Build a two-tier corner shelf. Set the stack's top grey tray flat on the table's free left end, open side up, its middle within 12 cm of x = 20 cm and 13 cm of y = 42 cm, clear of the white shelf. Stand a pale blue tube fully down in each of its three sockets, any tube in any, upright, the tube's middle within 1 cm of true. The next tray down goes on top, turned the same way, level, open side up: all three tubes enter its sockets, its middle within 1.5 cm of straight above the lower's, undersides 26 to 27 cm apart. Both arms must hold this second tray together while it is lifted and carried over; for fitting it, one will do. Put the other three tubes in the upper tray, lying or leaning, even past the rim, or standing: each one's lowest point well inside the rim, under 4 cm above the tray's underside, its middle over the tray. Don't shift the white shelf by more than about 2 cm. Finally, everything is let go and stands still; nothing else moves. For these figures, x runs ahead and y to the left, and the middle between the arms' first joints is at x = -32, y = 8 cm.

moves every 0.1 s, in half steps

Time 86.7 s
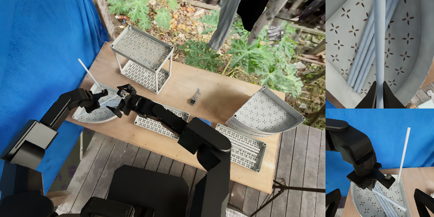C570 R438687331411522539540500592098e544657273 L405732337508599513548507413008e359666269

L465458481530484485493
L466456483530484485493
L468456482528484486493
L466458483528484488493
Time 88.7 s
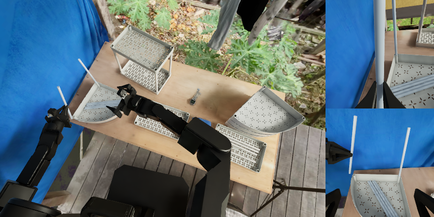C570 R438687331411522539540500592098e544657273 L377705329506524597598516490008e347676212

L466490487525480482493
L464500485525478482493
L461506488521478485493
L473512489510486490493
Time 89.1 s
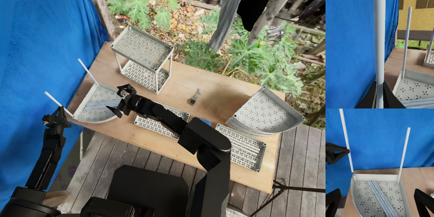C570 R438687331411522539540500592098e544657273 L373703327496507600600505503008e355683207

L481512496505492495493
L484510499505494497493
L485518499505492495493
L488516501505492495493
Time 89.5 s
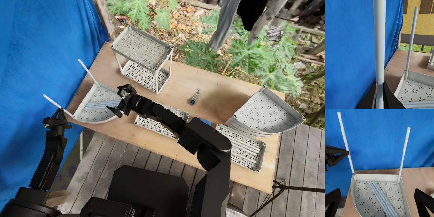C570 R438687331411522539540500592098e544657273 L371706326492503600600503507008e357685206

L490516500505494495493
L490512500503496495493
L492508500
L494498501
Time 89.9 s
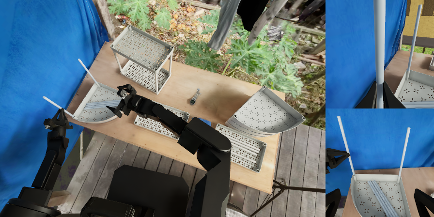C570 R438687331411522539540500592098e544657273 L370708326491501600600501509008e359686206

L494496501
L494496501
L494496501
L494496501
L494496501
L494496501
hold
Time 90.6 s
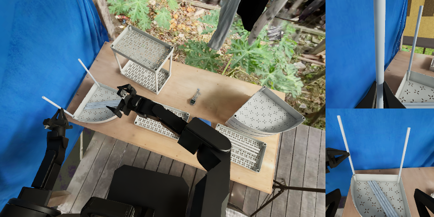C570 R438687331411522539540500592098e544657273 L370708326490501600600500510008e359687206

hold
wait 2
L502506500504500501493
L502512498506500501493
L501522496504500501493
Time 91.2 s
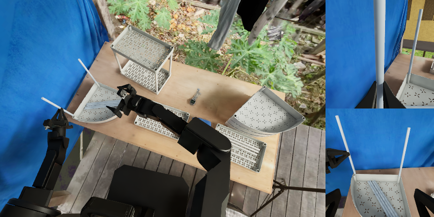C570 R438687331411522539540500592098e544657273 L369708326490497599599499510008e360687206

L501516496
L502510500
L504502499
L506502499
L506502499
L506502499
L506502499
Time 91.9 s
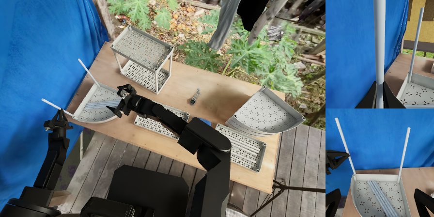C570 R438687331411522539540500592098e544657273 L369709326489496599599499511008e360688206

L506502499
L504502499
L504502499
L504502499
hold
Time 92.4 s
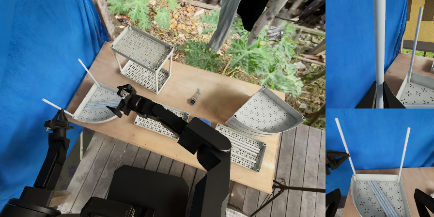C570 R438687331411522539540500592098e544657273 L369710326490496599599500510008e360688206

hold
hold
hold
L502500500
L504502499
L504502499
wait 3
L500500500498500498493
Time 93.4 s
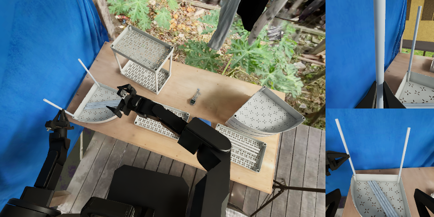C570 R438687331411522539540500592098e544657273 L370710326490497599600500510008e360688206

hold
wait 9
L500496500
L504496499
L504494499
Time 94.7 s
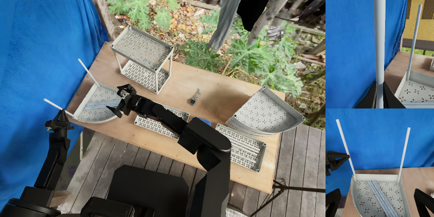C570 R438687331411522539540500592098e544657273 L370710326490498599600500510008e360688206

L502496500
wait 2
L498500500
L496502499498498500493
L496510499494498499493
